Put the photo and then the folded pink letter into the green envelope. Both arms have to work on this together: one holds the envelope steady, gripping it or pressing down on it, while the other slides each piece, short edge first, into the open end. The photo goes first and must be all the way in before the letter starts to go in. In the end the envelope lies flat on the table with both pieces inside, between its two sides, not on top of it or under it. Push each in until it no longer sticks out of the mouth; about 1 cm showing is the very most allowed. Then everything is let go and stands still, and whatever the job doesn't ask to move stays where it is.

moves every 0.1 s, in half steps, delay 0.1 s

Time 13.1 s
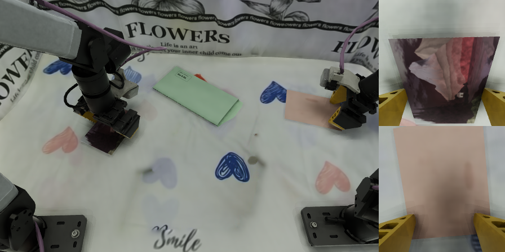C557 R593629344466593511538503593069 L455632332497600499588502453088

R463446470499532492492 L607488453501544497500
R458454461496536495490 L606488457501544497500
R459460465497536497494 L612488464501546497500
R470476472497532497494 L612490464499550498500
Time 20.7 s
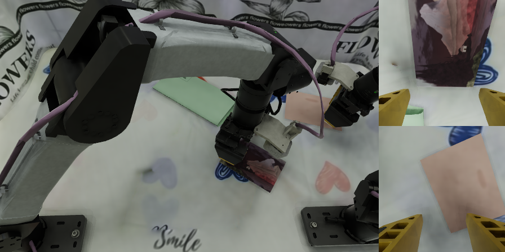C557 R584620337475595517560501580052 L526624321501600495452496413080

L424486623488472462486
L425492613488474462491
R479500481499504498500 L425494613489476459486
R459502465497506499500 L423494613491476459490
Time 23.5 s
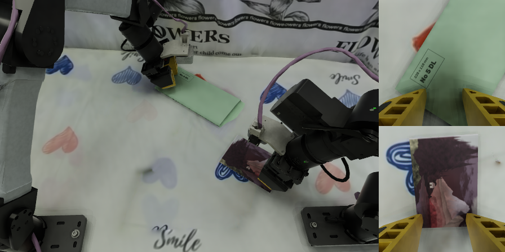C557 R544626303475595518559500580052 L491629372548587497492501400043

R497510503501496502500 L491520492496500506500
R492522507501494504500 L491520492496500506500
R494530506501494504500 L491520492496500506500
R497536503 L491520492496500508500
R495528504 L491520492496500508500
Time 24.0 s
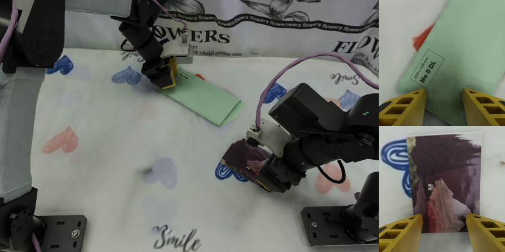C557 R544629304475595518559500581052 L491629372549587497492501400043

R493524504 L491520492496500508500
R493516504 L491520492496500508500
R498514501 L491520492496500508500
R505514496 L491520492496500508500
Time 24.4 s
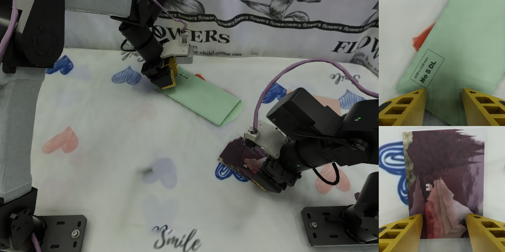C557 R543631305473594520558499581052 L491629372549587497491501400043

R508514493 L491520492496500508500
R522514503 L491520492496500508500
R534514514 L491520492496500508500
R557514532496498495500 L491520492496498508500
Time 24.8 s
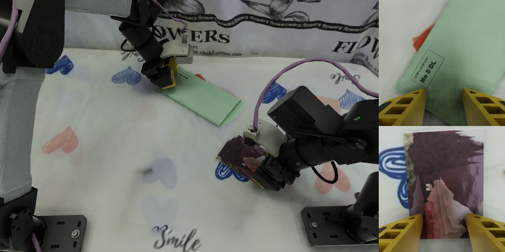C557 R542631307471593521558500581052 L491629372549587497491501400043

R569514539496496493500 L491518492496500508500
R575514543496494495500 L491520492496500508500
R570512542497490497500 L491520492496498508500
R553508533505486509500 L491520492496498508500
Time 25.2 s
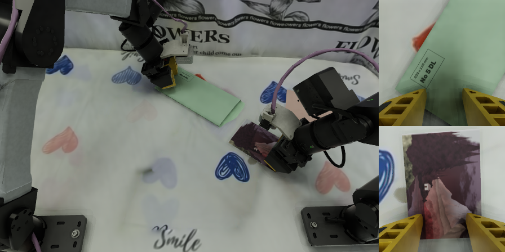C557 R552631317470592525563500577052 L491629372549587497491501400043

R534508521514484518500 L491520492496500508500
R506508506512484519500 L491520492496500508500
R484506501509486516500 L491520492496498508500
R472506505502490506500 L491520492496498508500
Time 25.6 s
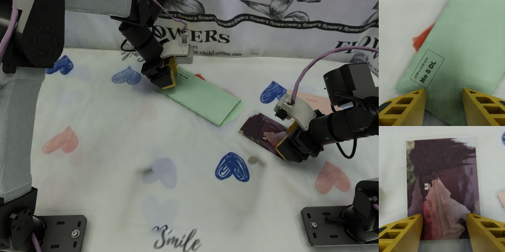C557 R557631323461587531562500579052 L491629372549587497491501400043

R471508507499494503500 L491520492496500508500
R474508504 L491520492496498508500
R484508501493500498500 L491518492496498508500
R495508497493502498500 L491520492496498508500
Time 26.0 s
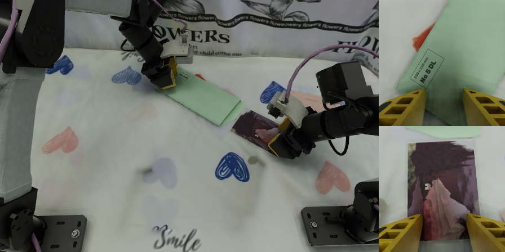C557 R553631326457585532558499581052 L491629372549587497491501400043

R500508494492502496500 L491520492496498508500
R502508493492502496500 L491520492496498508500
R504508492492502496500 L491520492496500508500
R504508492492502496500 L491520492496500508500
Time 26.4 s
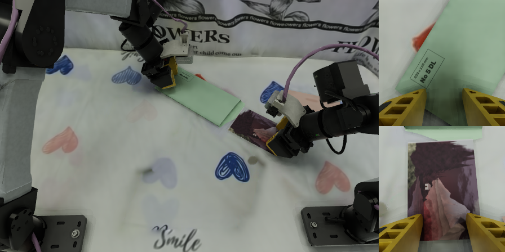C557 R552631326457585531558499581052 L491629372549587497491501400043

R503508491494502496500 L491520492496498508500
R504508492494502496500 L491520492496498508500
R504508492494502496500 L491520492496498508500
R499508496492504496500 L491520492496500508500
R494508500492506496500 L491518492496498508500
R483508507492508496500 L491518492496498508500
R479508513495510497500 L491520492496500508500
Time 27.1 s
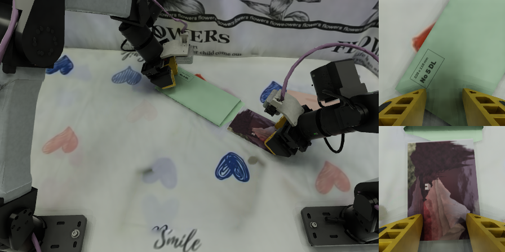C557 R551631327457585531558500581052 L491629372549587497491501400043

R476506516495508497500 L491520492496500508500
R478506516495508497500 L491520492496498508500
R476508516495506497500 L491520492496498508500
R476508516495506497500 L491520492496498508500
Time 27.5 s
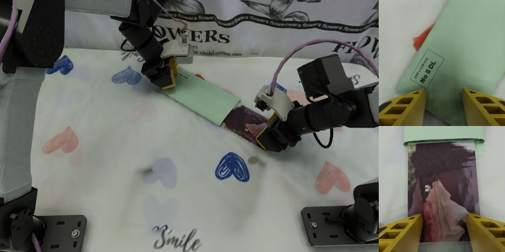C557 R546631330457585532559500580052 L491629372549587497491501400043

R480508515495506497500 L491520492496498508500
R483508512494506496500 L491520492496500508500
R489508506494504496500 L491520492496498508500
R493508504494504496500 L491520492496498508500
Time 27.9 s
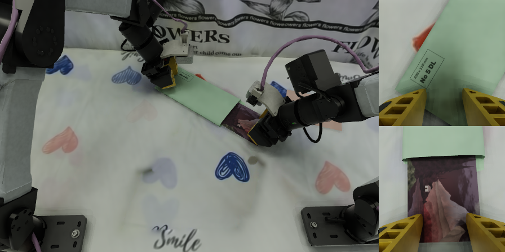C557 R542631333457585532560500580052 L491629372549587497491501400043

R499498498494504496500 L491520492496498508500
R501488497495504497500 L491520492496498508500
R506482494495504497500 L491520492496500508500
R510478491495504497500 L491520492496498508500
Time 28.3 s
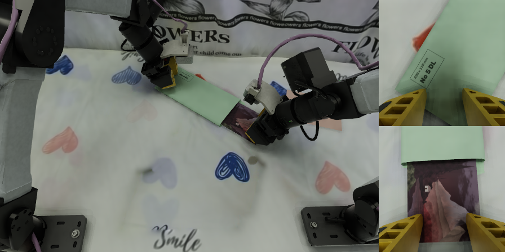C557 R542631334459586532561500579052 L491629372549587497491501400043

R510474492478534505505 L491518492496498508500
R506470500464566514505 L491520492496498508500
R504468505452596520509 L491520492496500508500
R504470505446614522506 L491518492496500508500
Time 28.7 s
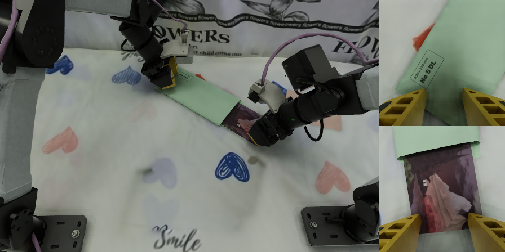C557 R544629332464589527573509567058 L491629372549587497491501400043

R504476499441624519508 L491520492496498508500
R503484495440630517505 L491520492496498508500
R504490494442634515508 L491520492496500508500
R508494493443638512506 L491520492496498508500
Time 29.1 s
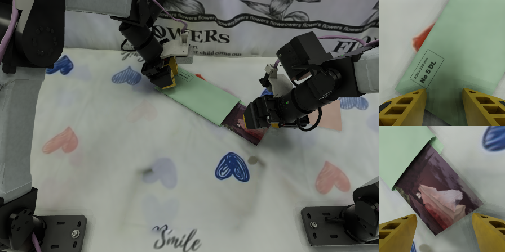C557 R544626332470593521595528512068 L491629372549587497491501400043

R511496494454618508506 L491520492496498508500
R511496494464598505500 L491520492496498508500
R511494494478564503500 L491520492496498508500
R510492497490540501500 L491520492496498508500
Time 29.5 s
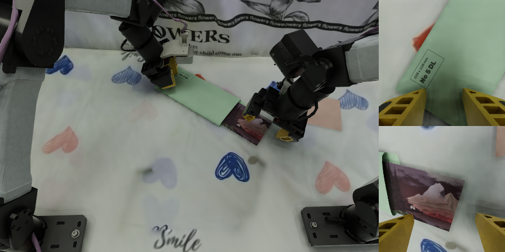C557 R546627330477596514585527455074 L491629372549587497491501400043

R505494503496522501500 L491520492496498508500
R502498506500512500500 L491520492496500508500
R500500506502506499500 L491520492496500508500
R500502506 L491520492496498508500
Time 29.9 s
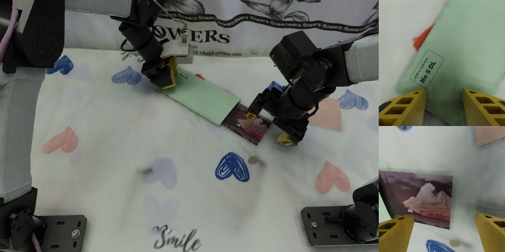C557 R546627329478597512579525445074 L491629372549587497491501400043

R502506506 L491520492496498508500
R502508506 L491518492496498508500
R502506506 L491520492496498508500
R501506508 L491520492496498508500
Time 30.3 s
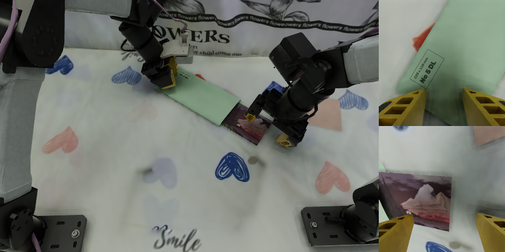C557 R546629329478597512579525444074 L491629372549587497491501400043

R501506508 L491520492496498508500
R501508508 L491520492496498508500
R500504506 L491518492496498508500
R500504506 L491518492496498508500
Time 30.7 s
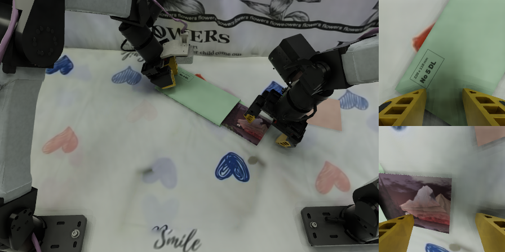C557 R546629329478597512579525444074 L491629372549587497491501400043

R501504508 L491520492496498508500
R501504508 L491520492496498508500
R501504508 L491520492496500508500
R500504506 L491520492496500508500
R500504506 L491520492496498508500
R500504506 L491518492496498508500
R501502508 L491520492496500508500
R501500508 L491520492496500508500
R492498513 L491520492496498508500
R483498518 L491520492496498508500
R473498528 L491520492496498508500
R464496533 L491520492496498508500
R452496541505502503500 L491520492496498508500
R444496548506502504500 L491520492496500508500
